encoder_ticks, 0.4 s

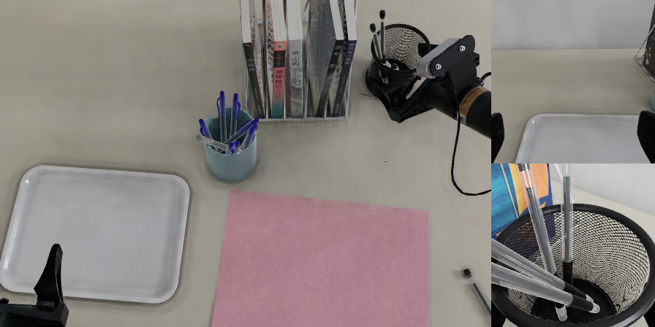R joints -8 130 -67 -64 -48 33, 519 -226 50, 72 56 -42, 61 -79 0, 98. L joints -4 2 0 0 19 -1, 181 285 183, 96 -5 -26, -5 -100 0, 100. Camera 3 -4 853, 40 2 -92, 1 -100 -2
1955,3529,1284,1319,1497,2419,98,2001,2068,2045,2049,2260,2035,100

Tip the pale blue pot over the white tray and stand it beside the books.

1881,3447,1419,1294,1450,2363,99,2001,2068,2045,2049,2260,2035,100
